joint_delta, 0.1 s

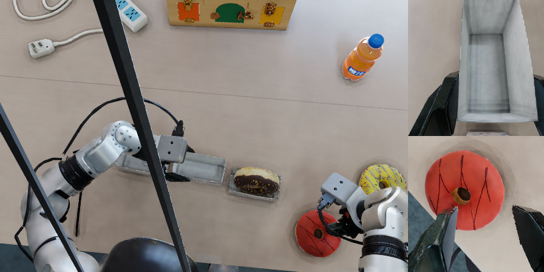R joints -69 -82 77 22 33 26 78, 237 -294 63, -13 26 -96, 83 -50 -24, 51. L joints -47 50 -34 -7 -26 33 -63, 268 33 74, 1 -78 -63, -100 -3 2, 54. Camera 94 -48 917, 28 7 -96, 25 -97 0

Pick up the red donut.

R542535504521513483452499 L514476473551534437495497
